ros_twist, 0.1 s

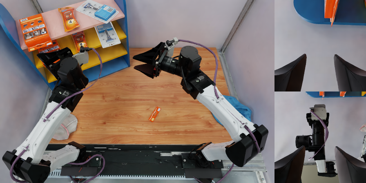R 285 12 438, 44 90 -1, -1 -1 -100, 55. L 291 371 443, 71 70 1, 3 -1 -100, 50. Camera -159 0 965, 51 2 -86, 1 -100 -2

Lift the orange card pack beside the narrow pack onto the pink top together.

right_twist: {linear: {x: 0.000, y: 0.000, z: 0.000}, angular: {x: 0.00, y: 0.00, z: 0.00}}
right_gripper: {position: 0.055}
left_twist: {linear: {x: -0.018, y: -0.017, z: 0.020}, angular: {x: 0.01, y: 0.00, z: -0.03}}
left_gripper: {position: 0.050}
